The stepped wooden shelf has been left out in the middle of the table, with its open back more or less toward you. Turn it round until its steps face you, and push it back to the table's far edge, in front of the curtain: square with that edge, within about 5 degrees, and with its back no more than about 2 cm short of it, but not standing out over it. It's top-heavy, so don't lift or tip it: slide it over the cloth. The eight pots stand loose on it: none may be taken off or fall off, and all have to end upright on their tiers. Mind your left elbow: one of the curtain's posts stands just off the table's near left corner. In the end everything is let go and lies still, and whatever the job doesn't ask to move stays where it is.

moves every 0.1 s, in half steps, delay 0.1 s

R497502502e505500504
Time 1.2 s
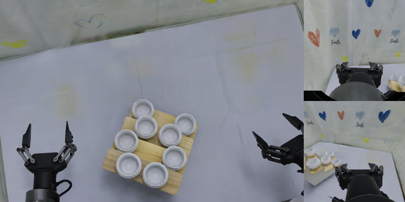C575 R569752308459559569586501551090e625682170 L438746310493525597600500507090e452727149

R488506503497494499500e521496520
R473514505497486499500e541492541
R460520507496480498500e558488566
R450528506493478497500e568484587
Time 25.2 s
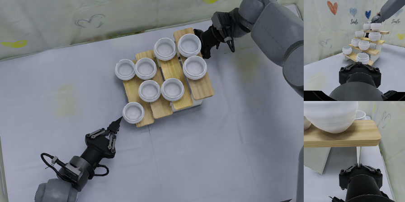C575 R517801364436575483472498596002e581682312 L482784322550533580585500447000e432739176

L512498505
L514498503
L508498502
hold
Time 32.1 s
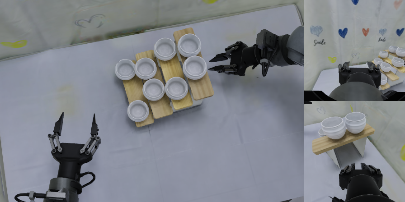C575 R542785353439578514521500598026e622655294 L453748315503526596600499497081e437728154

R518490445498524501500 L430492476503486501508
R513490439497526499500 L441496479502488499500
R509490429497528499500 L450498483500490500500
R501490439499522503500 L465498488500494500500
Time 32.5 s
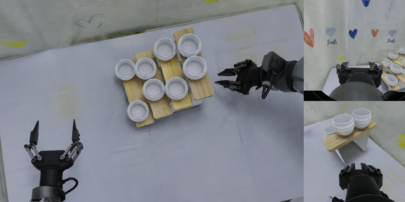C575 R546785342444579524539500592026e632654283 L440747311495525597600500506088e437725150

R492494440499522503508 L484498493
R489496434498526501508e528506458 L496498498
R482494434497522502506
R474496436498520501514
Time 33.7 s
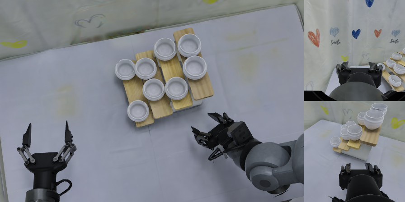C575 R528783313466581548581499559066e625663291 L438746310493525597600499507088e438724149

R417498461496518500507
R413498468496518500506
R409494475498516501500
R415496483498516501500
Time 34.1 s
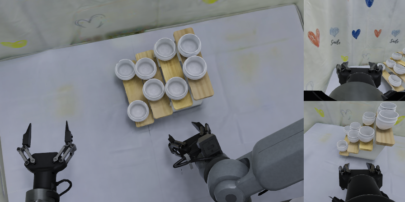C575 R515783309475582552589499545073e606673304 L438746310493525597600499507088e437724148

R425494491499514503500
R438494497499512503500e415516529
R451496496498510501500e425504523
R460492503500506500500
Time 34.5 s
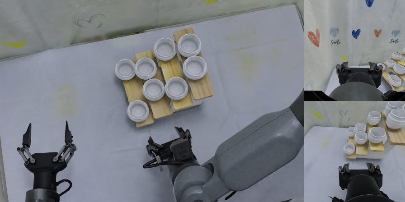C575 R504783307481583553594499535073e590679311 L438746310493525597600499507088e437724148

R470492504501504502500
R478494506501506502500
R481498504500506500500e464496510
R481498504500506500500e462492511
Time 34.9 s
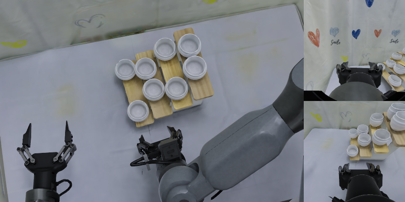C575 R499782308483583553595500531073e583680313 L438746310493525597600499507088e437724148

R481494507
R483494507502504499500
R483494507500506500500
R484496505
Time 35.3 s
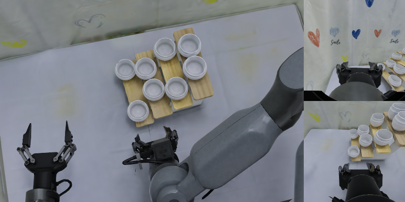C575 R497781309485583554596499528073e578679314 L438746310493525597600499507088e437724148

R493498504e484490505
Re486490504
R496496505
R496498505
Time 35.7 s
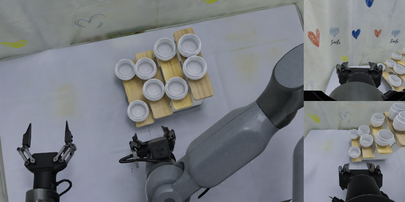C575 R496781309485583554596499528073e576678314 L438746310493525597600499507088e437724148

R498498504
hold
hold
hold
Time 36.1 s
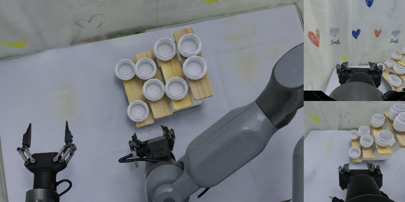C575 R496781309485583554596499528073e576678314 L438746310493525597600499507088e437724148

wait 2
R497512507
R495524515
R495542526
R493554532
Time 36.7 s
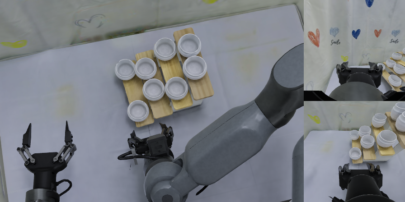C575 R494785313484583554596500528073e575680314 L438746310493525597600499507088e437724148

R497554530
R497546523
R498534515e490512499
R498526513
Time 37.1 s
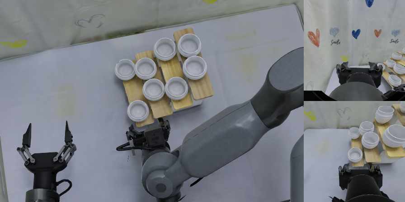C575 R493793318485583554596499528073e575683313 L438746310493525597600499507088e437724148

R499514505502500499460
R500508500502500499460
R501504497500500500460
R501502497500500500460
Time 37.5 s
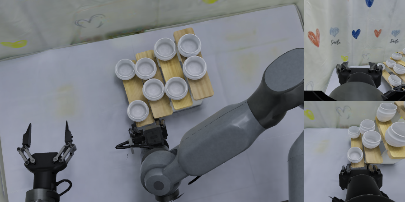C575 R493795319485582555596499527055e574684313 L438746310493525597600499507088e437724148

R501502497500500500460
R501504497500500500460
R502496499
R502488499
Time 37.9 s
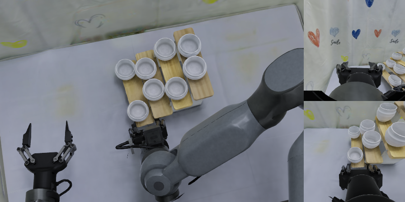C575 R493795319485582555596499528055e574683313 L438746310493525597600499507088e437724148

R506488499500494500490
R512492500500490500490
R519494505500484500490
R524494505500480500490
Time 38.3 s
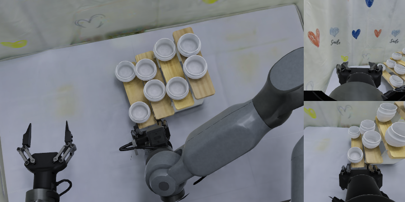C575 R495794318481583553594499534055e578681313 L438746310493525597600499507088e437724148

R535494507500474500490
R543494509503470501490
R549492515503470501490
R550492517502470499490
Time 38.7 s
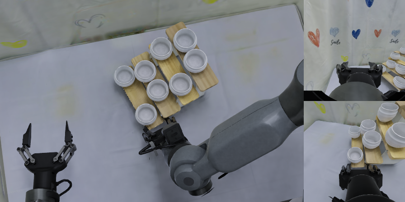C575 R501795317470583547584500554055e590673312 L438746310493525597600499507088e437724148

R550492522502470499490
R549492524503470501490
R551492528503470501490
R551492530503472501490
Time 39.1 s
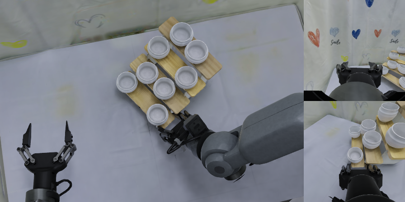C575 R510795318459583538568500573055e602663307 L438746310493525597600499507088e437724148

R550492538503472501490
R550492540504472500490
R549492543504470500490
R546492542503470501490
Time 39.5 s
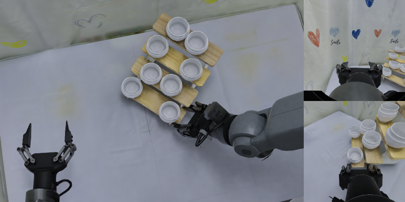C575 R519795321451583527549501587055e610655303 L438746310493525597600499507088e437724148

R547492549504472500490
R546492550504470500490
R544492551504470500490
R542492552504470500490
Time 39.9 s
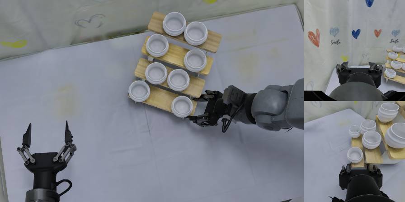C575 R529795327446583515528501596055e613651301 L438746310493525597600499507088e437724148

R539492554503470501490
R538494556503468501490
R535494558504468500490
R535496558504470500490
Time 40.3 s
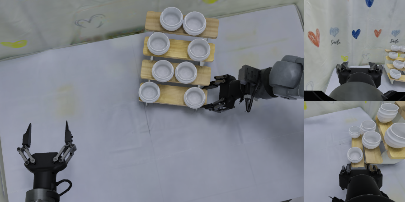C575 R537794335444583502505501600055e611650302 L438746310493525597600499507088e437724148

R518496538503482501490
R514496536503484501490
R512496532503482501490
R513498537502482499490
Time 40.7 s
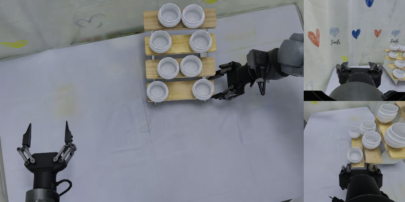C575 R543794341444583495490500600055e608651304 L438746310493525597600499507088e437724148

R506496529503488501490
R504496526503490501490
R504496519501492502490
R502496520501492502490
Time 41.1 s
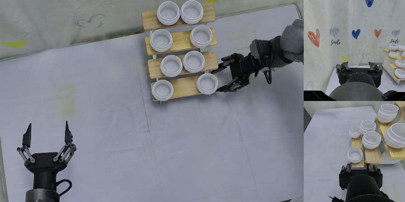C575 R545794345445583490482500598055e605654306 L438746310493525597600499507088e437724148

R501496518501494502490
R500496516501496502490
R495502512
R493506509
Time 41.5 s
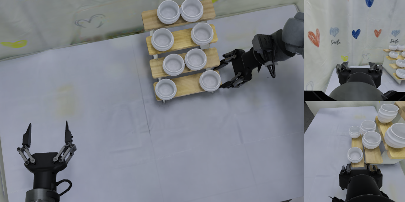C575 R546794347445583488479500598055e603655307 L438746310493525597600499507088e437724148

R494504506
R496502505
R495500503
R495500503
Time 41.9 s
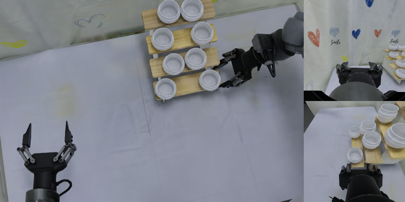C575 R546794347445582488479499598055e603656307 L438746310493525597600499507088e437724148

R495500503
R496500505
R496500505
R495500503
R497500502
R497500502
R497500502
R498500504
R498500504
R497500502500500500520
R497500502500500500520
R497500502500500500517
R498500501500500500506
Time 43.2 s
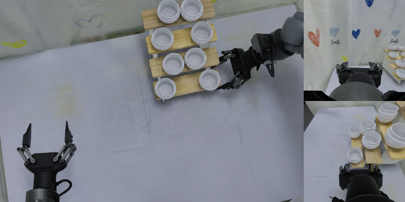C575 R546795348445583488479499598073e603656307 L438746310493525597600499507088e437724148

hold
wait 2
R511482503
R522466506
R539440512
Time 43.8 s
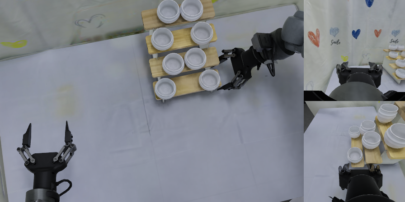C575 R547792348445583488479500598073e604654306 L438746310493525597600499507088e437724148

R552422513
R550432514
R539446512
R521472504
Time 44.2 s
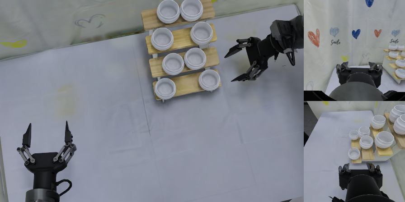C575 R555779350445582488479499598073e610648302 L438746310493525597600499507088e437724148

R510490501e514498489
R505500497e510504494
hold
R504504495
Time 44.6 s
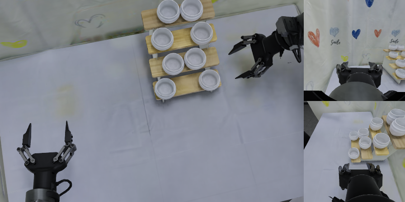C575 R556778351444582489479499598073e612647301 L438746310493525597600499507088e437724148

R504504495
R502502496
hold
hold
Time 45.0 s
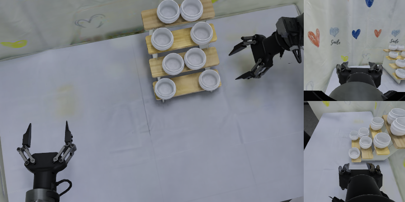C575 R557778351445583489479499598073e612647301 L438746310493525597600499507088e437724148

hold
hold
hold
hold
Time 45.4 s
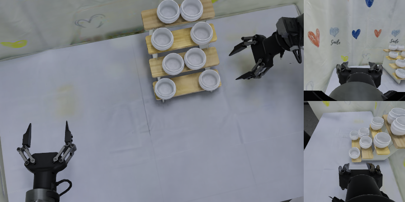C575 R557778350445583489479499598073e612647301 L438746310493525597600499507088e437724148

hold
hold
hold
hold
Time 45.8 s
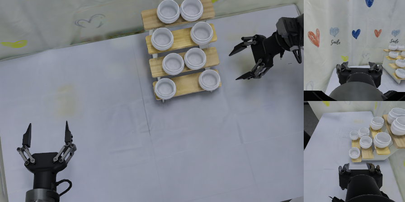C575 R557778350445583489479499598073e612647301 L438746310493525597600499507088e437724148

hold
hold
hold
hold
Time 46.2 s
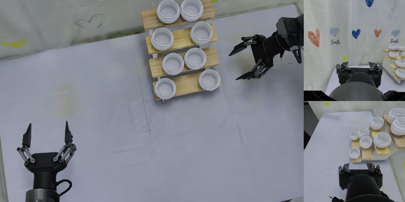C575 R557778350445583489479499598073e612647301 L438746310493525597600499507088e437724148

done
